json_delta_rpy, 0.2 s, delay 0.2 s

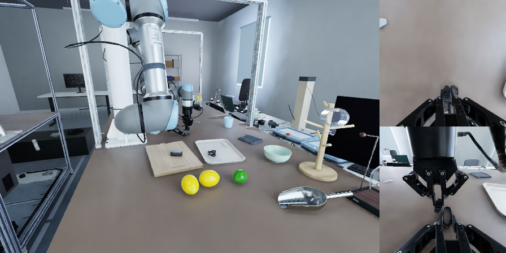R 383 -65 16, 81 13 -57, 15 -99 -1, 29. L 425 -32 42, 0 0 -100, 19 -98 0, 21. Camera 49 -1247 464, 29 91 -31, 95 -31 0

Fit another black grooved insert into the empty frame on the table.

{"right": {"grip": 0.00}, "left": {"position": {"x": -2.7, "y": -6.6, "z": -1.9}, "grip": 0.00}}
